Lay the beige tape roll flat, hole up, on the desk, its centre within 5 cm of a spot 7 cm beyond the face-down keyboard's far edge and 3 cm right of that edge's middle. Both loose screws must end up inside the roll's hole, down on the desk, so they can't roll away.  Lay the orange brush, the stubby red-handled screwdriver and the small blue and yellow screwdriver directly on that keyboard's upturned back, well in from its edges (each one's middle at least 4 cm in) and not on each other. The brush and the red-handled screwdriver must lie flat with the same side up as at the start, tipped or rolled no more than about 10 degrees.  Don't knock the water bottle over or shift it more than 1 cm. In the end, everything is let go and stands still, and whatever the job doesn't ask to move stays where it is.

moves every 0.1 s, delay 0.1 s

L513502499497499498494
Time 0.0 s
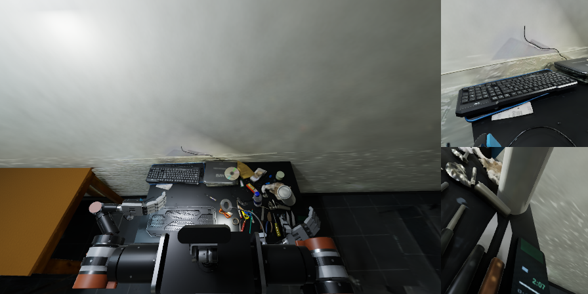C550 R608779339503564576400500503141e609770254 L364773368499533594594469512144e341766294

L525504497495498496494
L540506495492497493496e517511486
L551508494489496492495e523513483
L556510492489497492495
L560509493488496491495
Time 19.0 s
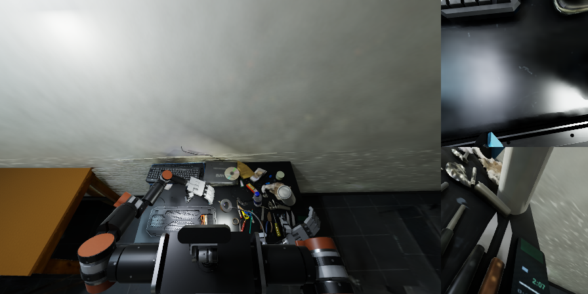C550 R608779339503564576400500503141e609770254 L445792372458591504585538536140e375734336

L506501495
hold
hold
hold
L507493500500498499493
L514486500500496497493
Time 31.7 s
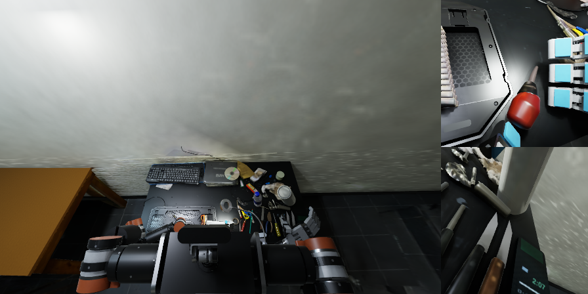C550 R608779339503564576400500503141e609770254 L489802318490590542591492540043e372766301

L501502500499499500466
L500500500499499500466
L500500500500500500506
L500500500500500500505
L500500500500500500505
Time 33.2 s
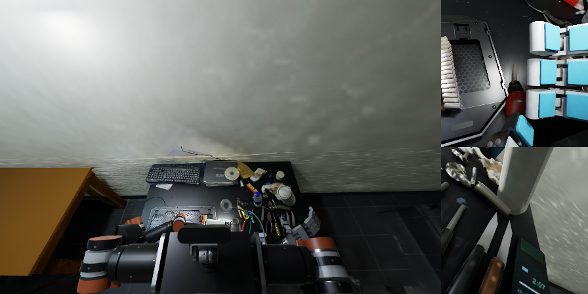C550 R608779339503564576400500503141e609770254 L489795318489591541591492540002e373764304

hold
L494496509498500503522
L487493519496500507522
L483489527496500509539
L481486530495500510531
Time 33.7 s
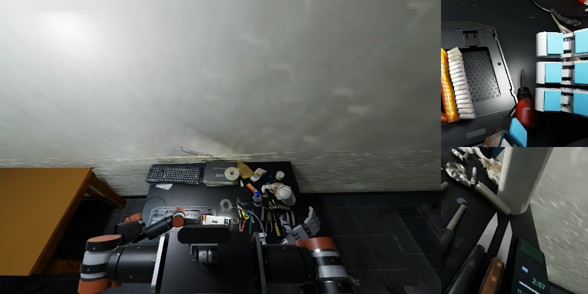C550 R608779339503564576400500503141e609770254 L484792324481592535591503540040e374760311

L481487531494500511540
L482489531495500511531
L481491531495500511540
L481494530494499511531
L485496524495499508530e510486512
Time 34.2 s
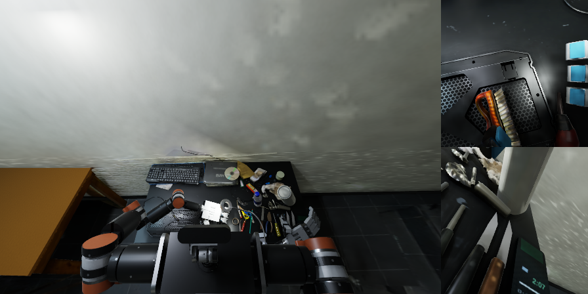C550 R608779339503564576400500503141e609770254 L473788340461589524588528539107e377749325

L489497518497500506519e509490508
L495498509498500503507
L499499503
hold
hold
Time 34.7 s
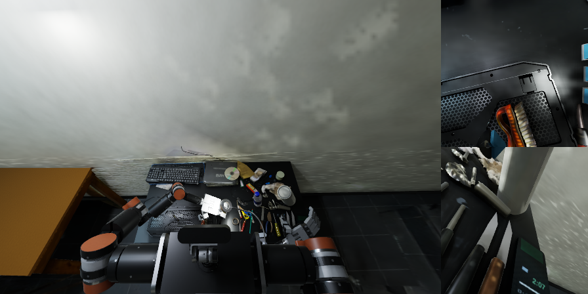C550 R608779339503564576400500503141e609770254 L470787345456587521586534537124e379745328

hold
L500505501
L499511502
L499509500
L500506498
L499503495
L497502492
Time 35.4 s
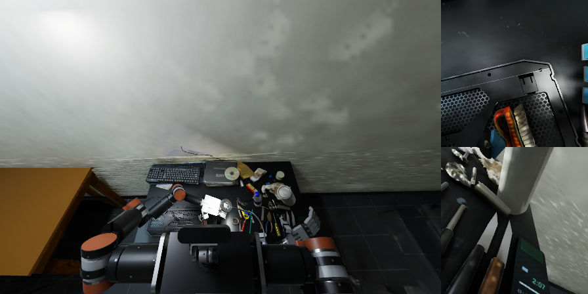C550 R608779339503564576400500503141e609770254 L470791344456588521586534538125e378746327

L497501490
L497500489
L496500489
L496501489
L497501489
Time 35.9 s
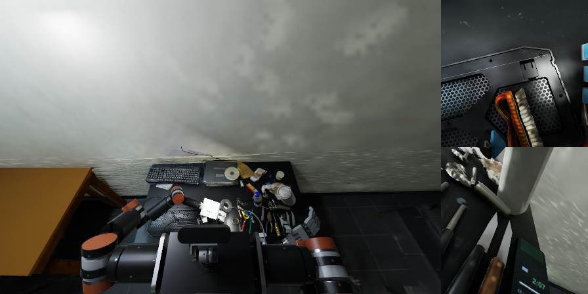C550 R608779339503564576400500503141e609770254 L468791339456588521586534538125e376748326

L497501489
L499496495
L500490501
L508494494503501496487
L516500484505503492487
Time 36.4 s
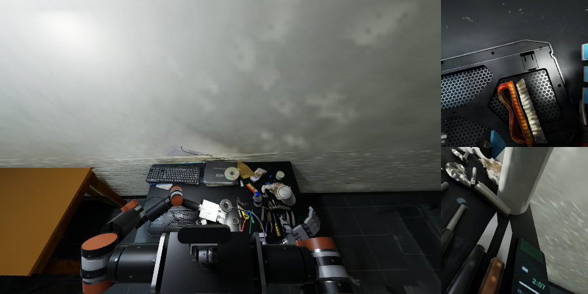C550 R608779339503564576400500503141e609770254 L469788335459588523587531538116e374750323

L524504472506504488473e500526473
L530505465507505484475e501531464
L528506464505505485485
L524505468505505488483
L518503477504504491491
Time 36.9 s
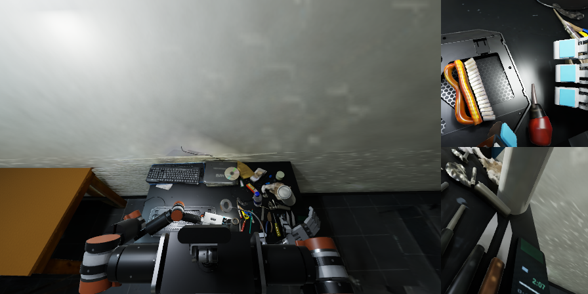C550 R608779339503564576400500503141e609770254 L483790320485591538595502531060e374761311

L512503483502502494494
L506502491501501497500
L501501497
hold
hold
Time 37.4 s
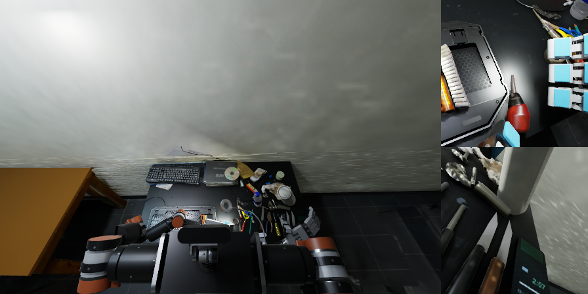C550 R608779339503564576400500503141e609770254 L486791315491591540596496529053e374764304

hold
L499501501500495499500
L497502501500491499500
L496505500500491499500
L497506501500490499500
L498512500500493500505
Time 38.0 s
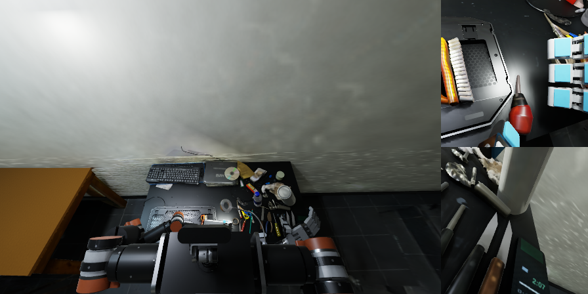C550 R608779339503564576400500503141e609770254 L485793316487591539590495543053e372766300

L499517500500498500505
L499516499
L500513499
L500509499
L500507499
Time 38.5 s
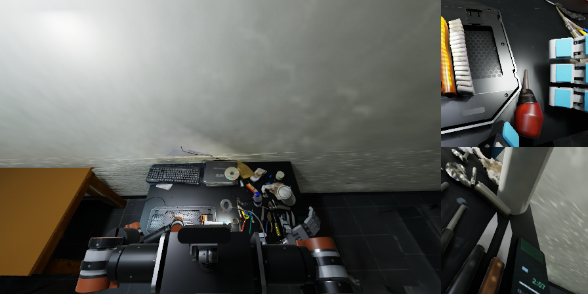C550 R608779339503564576400500503141e609770254 L485800316486591538589495545057e371768296

L501507500500500500488
L503507501500500500488
L502504500500500500463
L501501499500500500465
hold
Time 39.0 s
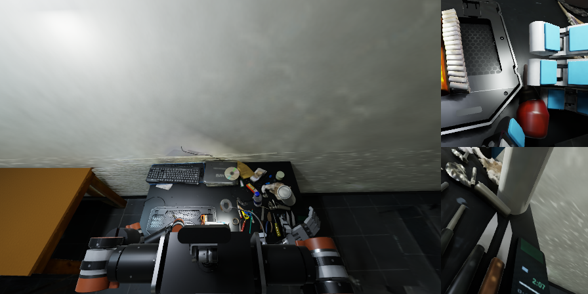C550 R608779339503564576400500503141e609770254 L486802316486591539589494545008e371768296

hold
hold
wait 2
L501496500
L502493500
L502484501
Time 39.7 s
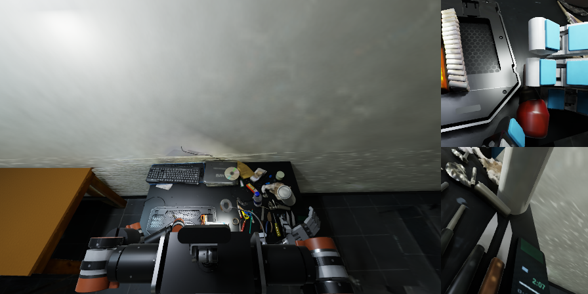C550 R608779339503564576400500503141e609770254 L486801316486591538589495545010e372768296

L501476500
L501484501
L500496502
hold
hold
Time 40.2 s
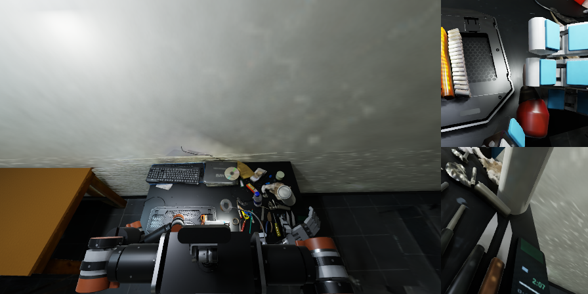C550 R608779339503564576400500503141e609770254 L487795316486591538589495545010e371767299

hold
L490493504500502500500
L479486507500503500500
L464482513502504500500
L452479516502506500500
L443489519502507501500
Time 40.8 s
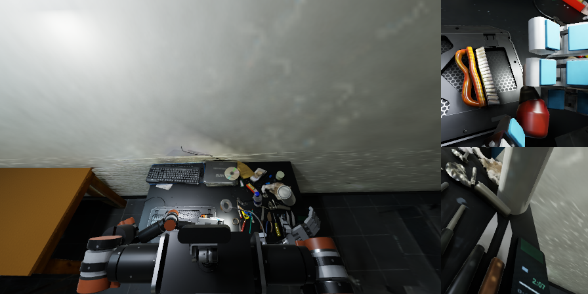C550 R608779339503564576400500503141e609770254 L472787320489591540592494538010e359763303

L438500521502508501500
L438508520501507501500
L441512519501506501500
L449513515501506501500
L456512513501505501500
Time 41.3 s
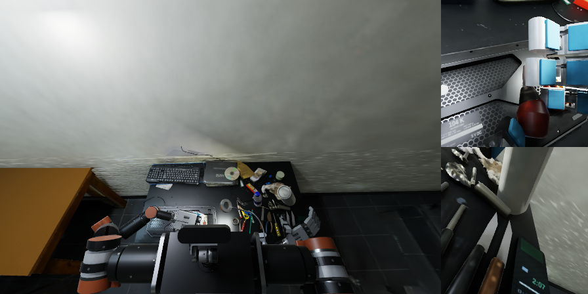C550 R608779339503564576400500503141e609770254 L441790330495589546597493523010e336755303

L469508510500503500500
L478506507500502500500
L488507503
L497508501
L500506500
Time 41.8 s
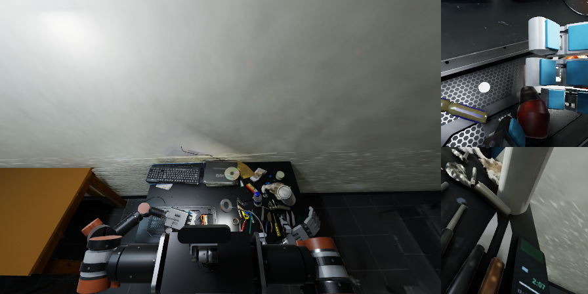C550 R608779339503564576400500503141e609770254 L430794334497589546598493520010e330752301

L500504500
L500503500
L500502499e497496503
L500501500500500500539e497495503
L500500500500500500539
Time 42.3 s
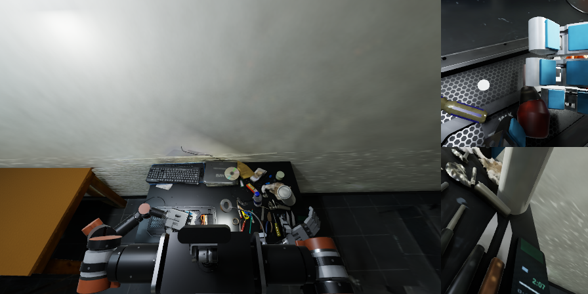C550 R608779339503564576400500503141e609770254 L430796333497589546598493520030e330752300

L500500500500500500516
hold
hold
hold
L499497500500500500515
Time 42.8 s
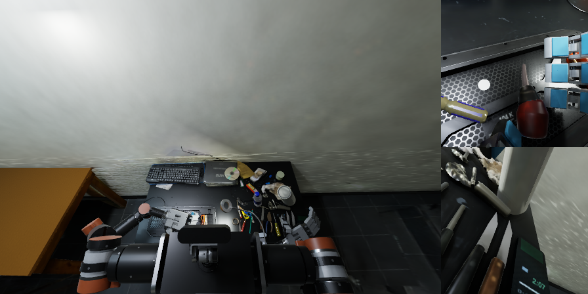C550 R608779339503564576400500503141e609770254 L430796333497589546598493520044e329751301

L497494500500500500516
L498496500500500500507
hold
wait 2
L501490500
L502479500
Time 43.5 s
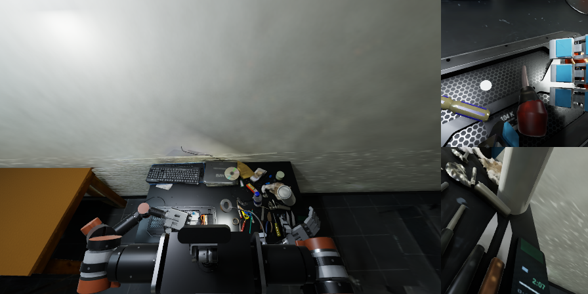C550 R608779339503564576400500503141e609770254 L430792333497589546598493520058e330751303

L521476501500496501500
L540477501500493501500
L551480500500493501508
L556484500500491502508
L561490500500491501508
